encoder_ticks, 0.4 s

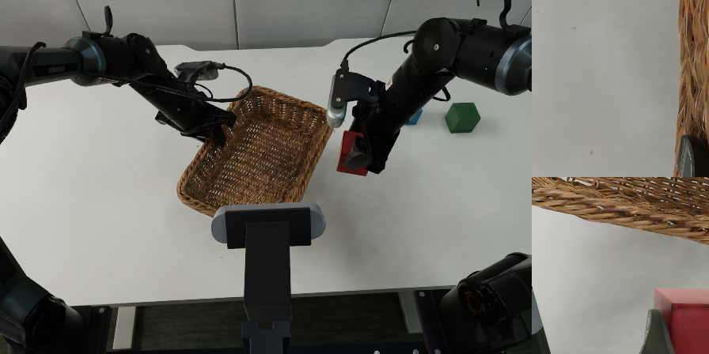R joints 23 80 -54 16 58 -60, 233 -153 204, 6 30 -95, 96 -26 -3, 49. L joints -24 105 -65 -33 44 21, 316 76 139, 5 -44 -89, -42 -82 39, 14. Camera -136 6 708, 54 -3 -84, -5 -100 0
2315,2955,1434,2227,2712,1361,49,1775,3242,1306,1674,2554,2288,14

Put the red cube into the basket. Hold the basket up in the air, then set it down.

2329,2956,1386,2212,2744,1393,5,1775,3239,1305,1674,2557,2287,0
